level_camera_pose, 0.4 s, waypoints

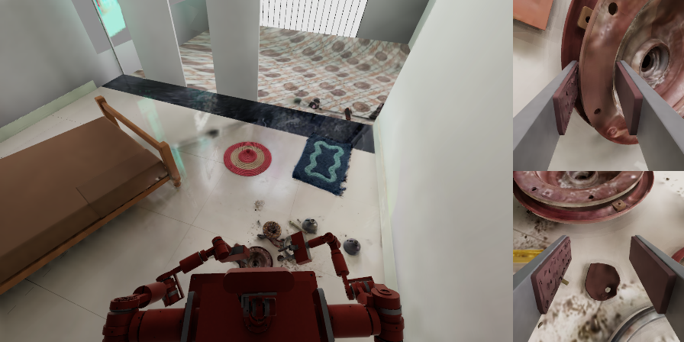R 173 1264 499, -77 63 -7, -9 0 100, 45. L -48 1273 458, 38 92 1, 92 -38 3, 27. Camera 1324, 2 74 68, 100 -2 0
R543816375423563493491500600045 L488818364538592501592462503027

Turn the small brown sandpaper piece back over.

R545819374418557503504500600045 L488818364538592501592462503000
